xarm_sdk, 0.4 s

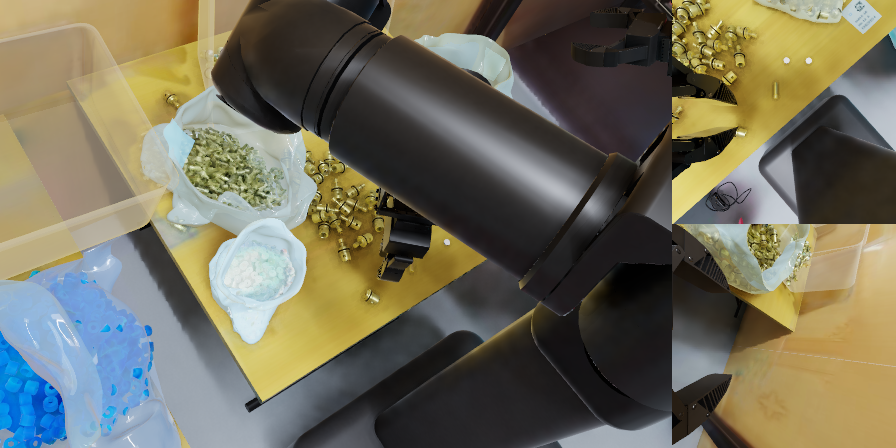R 376 -450 192, 77 29 -56, 36 -93 1, 94. L 211 52 73, -7 -8 -99, -74 67 0, 29. Camera 51 522 884, 26 -46 -85, -56 -79 25
right.set_servo_cartesian([375.8, -450.2, 191.7, 179.0, -55.7, 21.9])
right.set_gripper_position(850)
left.set_servo_cartesian([210.9, 52.4, 72.9, 179.9, -6.1, -132.4])
left.set_gripper_position(257)

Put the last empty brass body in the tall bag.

left.set_servo_cartesian([201.2, 65.7, 58.9, 180.1, -5.3, -140.2])
left.set_gripper_position(265)
